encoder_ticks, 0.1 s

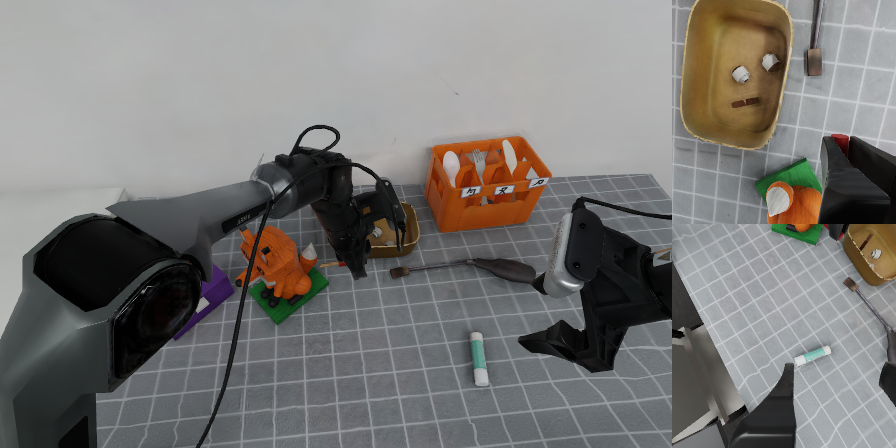R joints 13 63 -44 27 57 -64, 212 -174 220, 23 44 -87, 88 -47 0, 69. L joints -31 122 -92 -9 51 48, 387 19 101, 12 -22 -97, -98 -20 -8, 12. Camera 11 42 616, 66 2 -75, -1 -100 -3
2194,2766,1544,2350,2695,1325,69,1700,3433,998,1950,2628,2597,12

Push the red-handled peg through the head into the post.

2194,2766,1544,2350,2695,1325,70,1720,3435,938,2011,2657,2450,0
